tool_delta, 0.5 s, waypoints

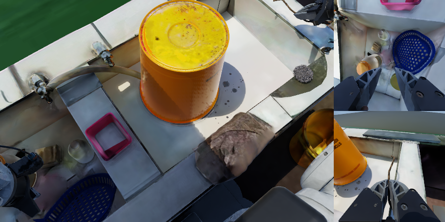R 427 657 618, -56 70 45, 65 4 76, 4. L -318 615 77, -15 98 13, 71 19 -67, 31. Camera 725, 0 92 39, 100 0 0

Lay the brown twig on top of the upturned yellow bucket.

R634362514535501472496 L500500500500500500501
